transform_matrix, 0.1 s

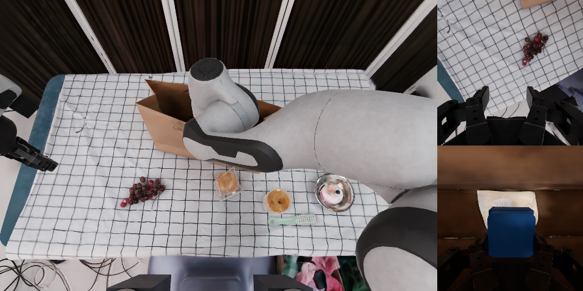R 526 -1 127, -2 0 -100, -25 -97 0, 55. L 366 353 369, 0 1 -100, -49 -87 -1, 51. Camera 203 -24 842, 38 0 -93, 0 -100 0
right matrix: 0.969 -0.248 -0.018 0.526 -0.248 -0.969 0.000 -0.001 -0.017 0.004 -1.000 0.127; gripper: 0.055
left matrix: 0.874 -0.485 0.000 0.366 -0.485 -0.874 0.008 0.353 -0.004 -0.007 -1.000 0.369; gripper: 0.051

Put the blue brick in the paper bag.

right matrix: 0.969 -0.248 -0.004 0.527 -0.248 -0.969 0.000 0.002 -0.004 0.001 -1.000 0.118; gripper: 0.034
left matrix: 0.874 -0.485 0.001 0.366 -0.485 -0.874 0.008 0.353 -0.003 -0.007 -1.000 0.369
